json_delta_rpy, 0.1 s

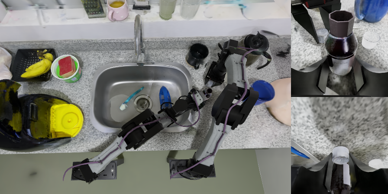R 422 -367 192, 7 -2 -100, -47 -88 -1, 32. L 349 -328 186, 47 -89 2, -89 -47 0, 47. Camera 78 -20 1001, 32 0 -95, -2 -100 -1

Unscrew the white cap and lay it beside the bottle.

{"right": {"position": {"x": -0.2, "y": 0.4, "z": 0.0}, "grip": 0.00}, "left": {"grip": 0.03}}
